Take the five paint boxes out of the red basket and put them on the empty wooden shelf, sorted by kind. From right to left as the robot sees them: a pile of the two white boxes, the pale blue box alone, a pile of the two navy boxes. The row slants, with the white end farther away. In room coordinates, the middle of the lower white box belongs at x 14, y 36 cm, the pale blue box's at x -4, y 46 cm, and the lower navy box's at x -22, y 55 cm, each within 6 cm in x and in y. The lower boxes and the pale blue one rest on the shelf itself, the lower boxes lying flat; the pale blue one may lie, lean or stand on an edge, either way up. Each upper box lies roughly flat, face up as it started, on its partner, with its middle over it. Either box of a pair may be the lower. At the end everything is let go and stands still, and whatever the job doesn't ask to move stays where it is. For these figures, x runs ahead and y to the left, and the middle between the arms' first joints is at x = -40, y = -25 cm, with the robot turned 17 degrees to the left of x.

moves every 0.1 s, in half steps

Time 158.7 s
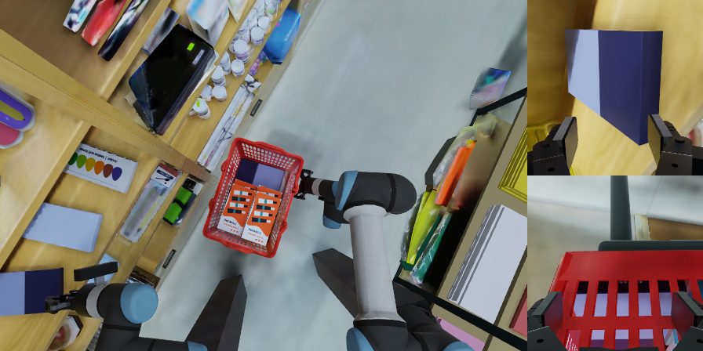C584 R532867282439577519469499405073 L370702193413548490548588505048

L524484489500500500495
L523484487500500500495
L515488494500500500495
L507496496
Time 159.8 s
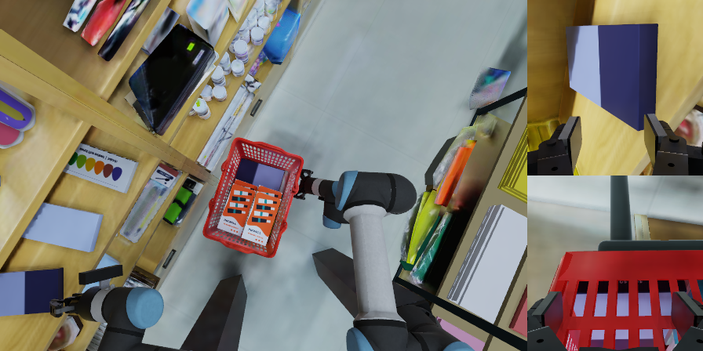C584 R532867282439577519469499405073 L374700193413549490549587503043

L529518550484510488500
L541526567480514486500
L552534583476518482500
L565542597474524478500
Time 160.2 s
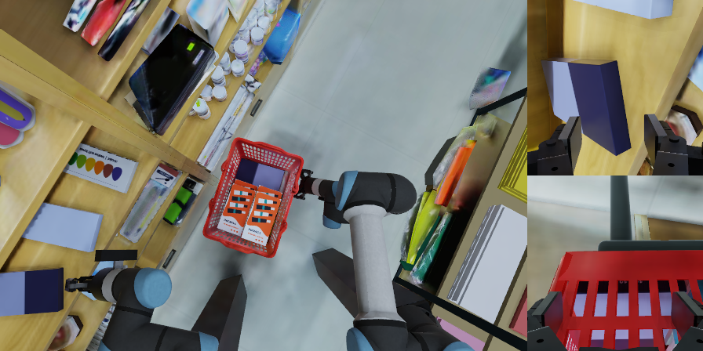C584 R532867282439577519469499405073 L382705205418556491557581487043

L573550608470528476500
L586558617469534474500
L598568622465538472500
L611576625464542470500
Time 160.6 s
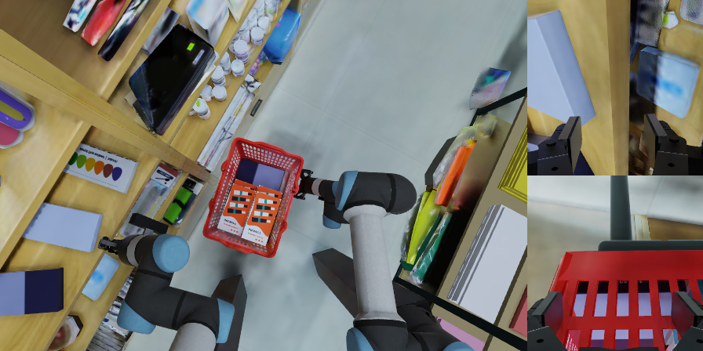C584 R532867282439577519469499405073 L398716226427568495564566459043

L621584626462544471500
L630592626464548470500
L637600622466552469500
L643606616468556468500
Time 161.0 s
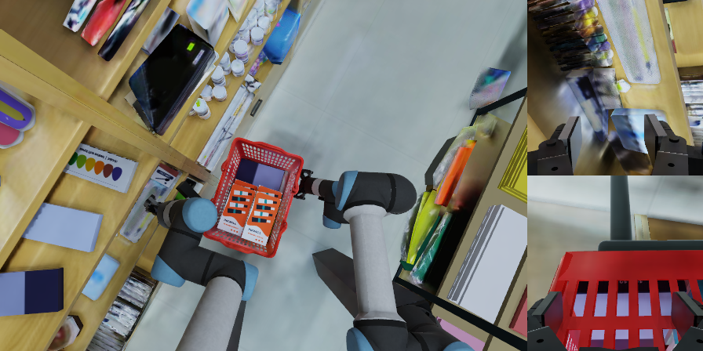C584 R532867282439577519469499405073 L421732248440580499556541428043

L648610609469558470500
L650612601470560471500
L651614591472560472500
L650612580475560473500
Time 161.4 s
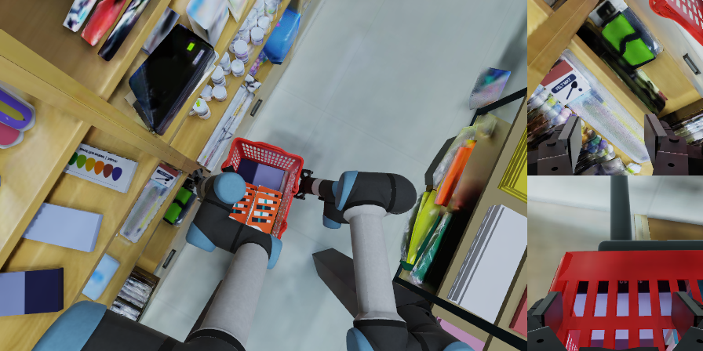C584 R532867282439577519469499405073 L448752266457590502530517406043

L645610567481558474500
L636606556482556476500
L625600546485554478500
L616592537486550480500
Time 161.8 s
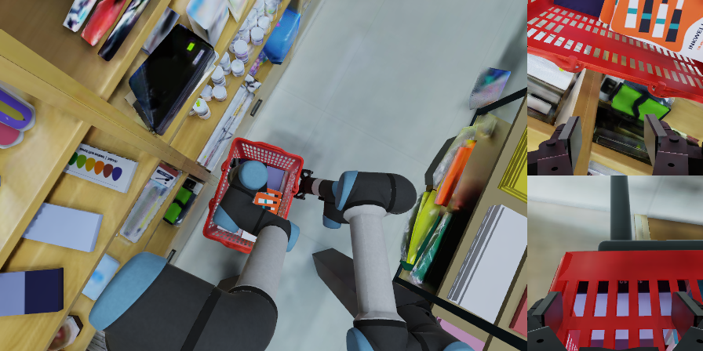C584 R532867282439577519469499405073 L472771276472596505498504400043

L603582526490544483500
L587570519491538484500
L568556514493532488500
L552542510495524491500
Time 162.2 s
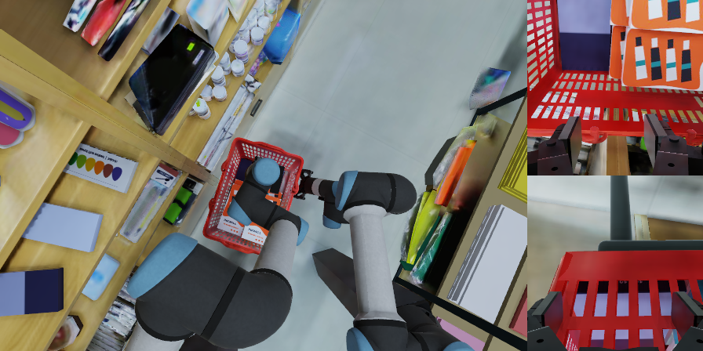C584 R532867282439577519469499405073 L487782279482598505475500403043

L532528507499514494500
L515516503501506497500
L503508501
L500504500
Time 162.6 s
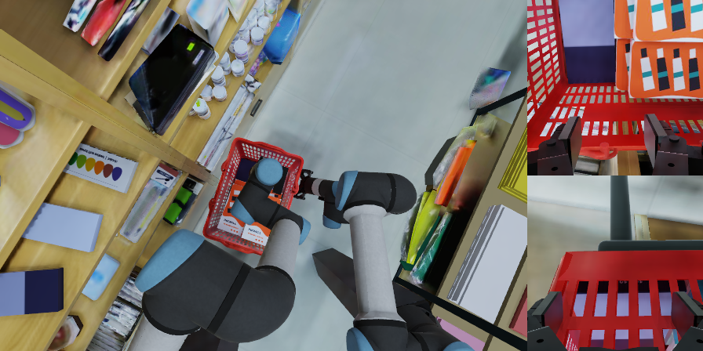C584 R532867282439577519469499405073 L490784280484599505471500404043

L500504500
L500504500
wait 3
L500508504
L500530521
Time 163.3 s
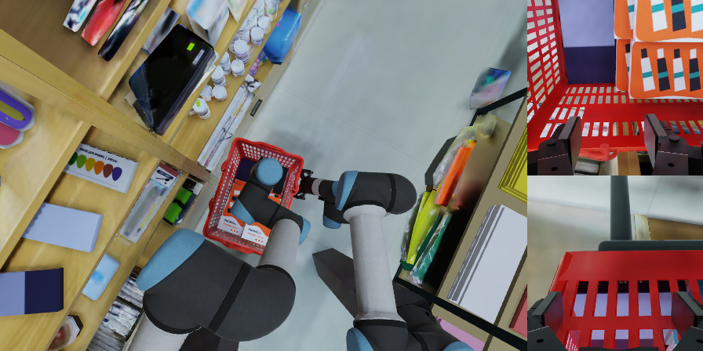C584 R532867282439577519469499405073 L490786280484599505471500404043

L501562541
L497594559
L491622568
L481648571499500503500
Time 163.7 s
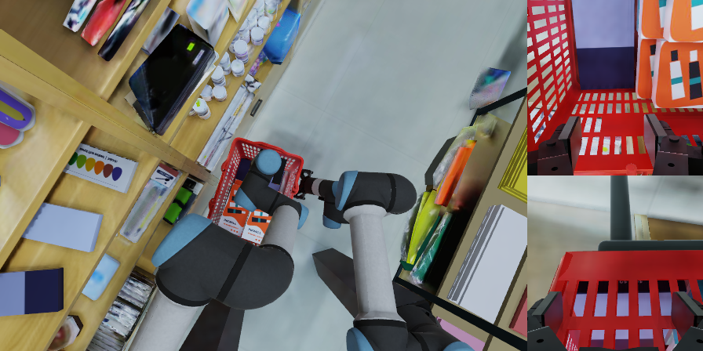C584 R532867282439577519469499405073 L490803291484599506471501404043

L472666567
L461678557500500504500
L453680543
L447676528
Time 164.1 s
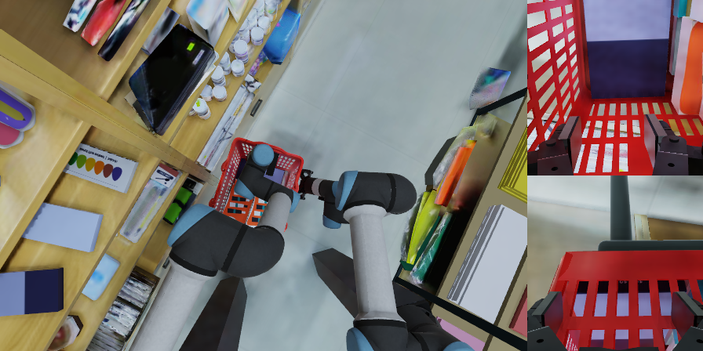C584 R532867282439577519469499405073 L484835301482598506471501404043

L442666512
L443646501499498503500
L449622492
L459592489
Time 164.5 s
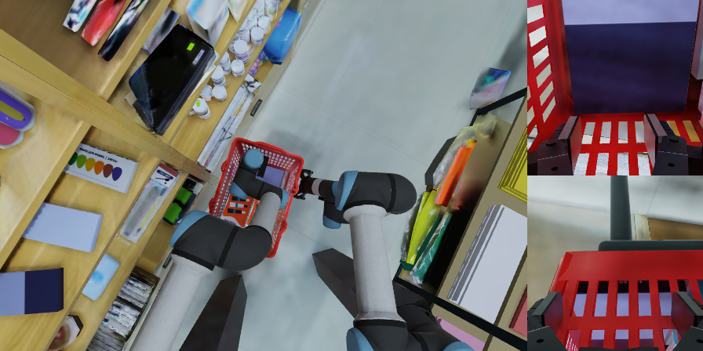C584 R532867282439577519469499405073 L474860301481598506471500404043

L473556490
L485524495
L495506499
hold
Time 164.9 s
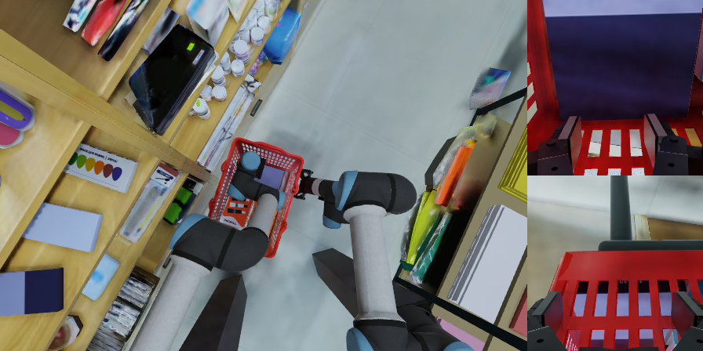C584 R532867282439577519469499405073 L472865300481598506471500404043

hold
hold
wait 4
L498506501501500502486
L498512501500500500486
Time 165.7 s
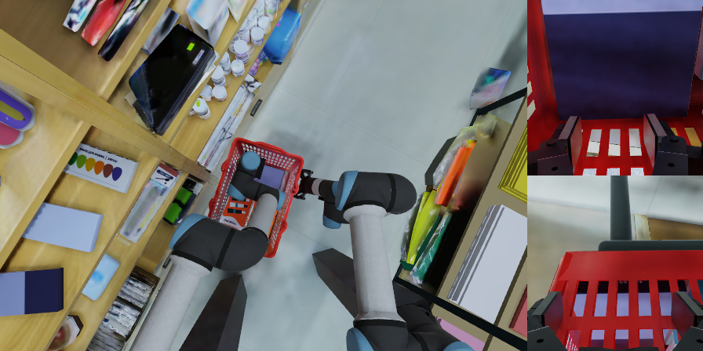C584 R532867282439577519469499405073 L472866300481598506471500404036

L498518501498498501472
L501518502498498501485
L501520502498498501482
L503522501500500500495
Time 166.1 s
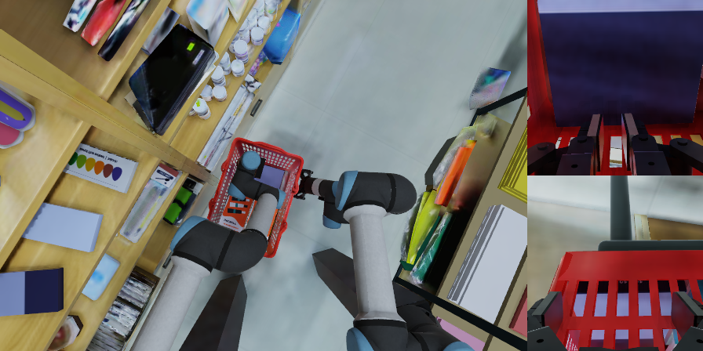C584 R532867282439577519469499405073 L471869301480598505472499404012

L503524501499500498495
L502526499
L503518498
L504510495
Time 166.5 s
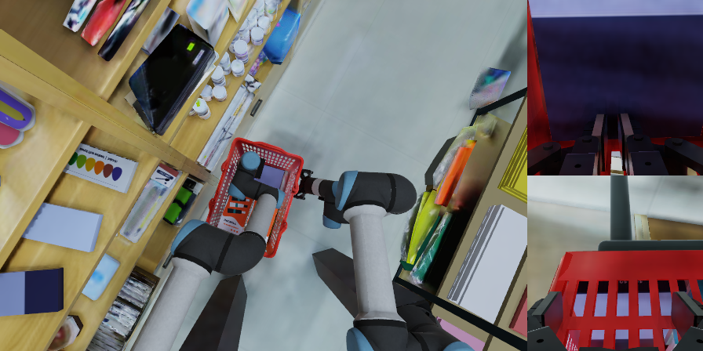C584 R532867282439577519469499405073 L472873301481598504472499404010

L506504494497500499500
L505504493
L507506492
L506506490497500499500
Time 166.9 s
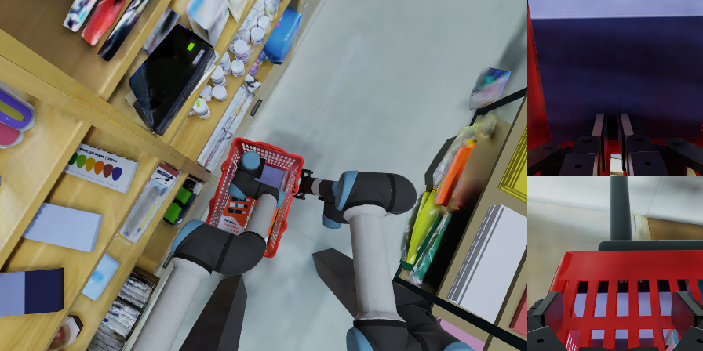C584 R532867282439577519469499405073 L472873301481598504472498404010

L507506489
L512506489495500496500
L515506489
L517506490497500495500
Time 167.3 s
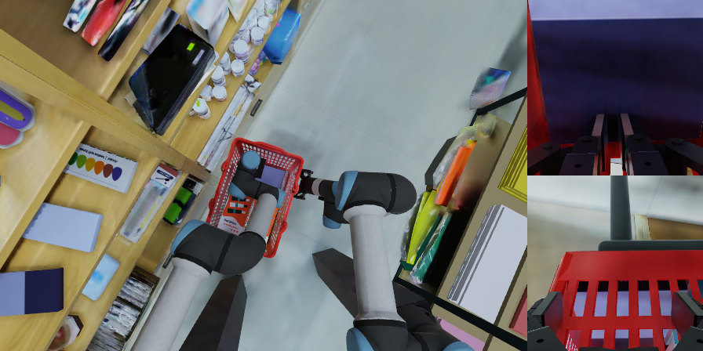C584 R532867282439577519469499405073 L473873300482598502473498404010

L517506490500502496500
L517506490500502493500
L519506489500502493500
L520506491499502494500
